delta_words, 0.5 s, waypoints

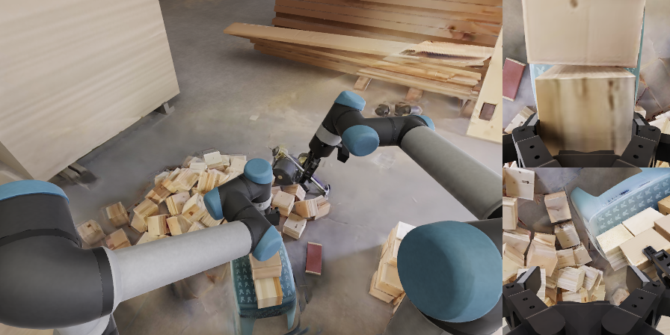R 165 651 615, -36 93 -7, -29 -18 -94, 85. L 7 776 477, -1 100 0, -99 -1 -17, 72. Camera 1226, -2 71 71, 100 2 0

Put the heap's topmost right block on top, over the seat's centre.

R right 0 tipaway 0 open 1 L left 2 down 3 near 1 tipaway 0 open 13
